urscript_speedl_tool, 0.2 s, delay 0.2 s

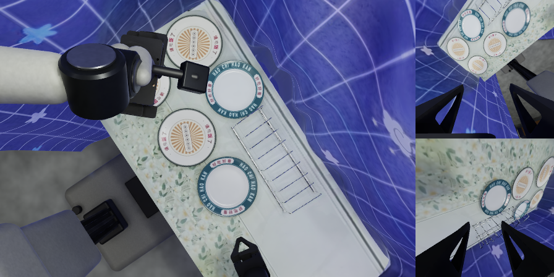R 93 832 -242, -16 89 42, -38 -45 81, 60. L -108 575 131, 1 100 1, -15 1 -99, 89. Camera 996, 0 100 5, 100 0 0

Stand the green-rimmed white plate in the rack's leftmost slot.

speedl(in_tool([0.003, -0.029, 0.056, -0.20, -0.02, 0.07]), a=5) # right
rq_move(127) # right
speedl(in_tool([0.000, 0.000, 0.000, 0.00, 0.00, 0.00]), a=5) # left
rq_move(3) # left
